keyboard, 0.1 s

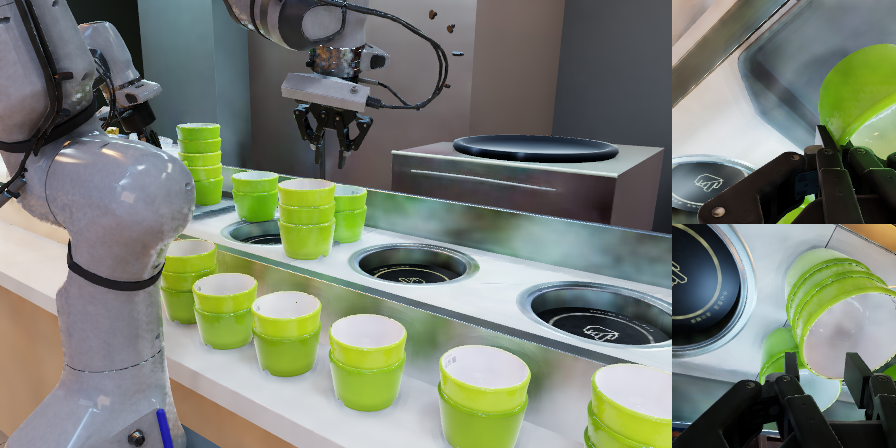R -11 155 1005, -7 93 35, -95 -16 25, 40. L -406 229 1301, 30 94 18, -19 -13 97, 6. Camera 345, 0 27 96, 100 0 0

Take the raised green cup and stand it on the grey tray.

R> f2 L> a2 f2 w2 q1 x6
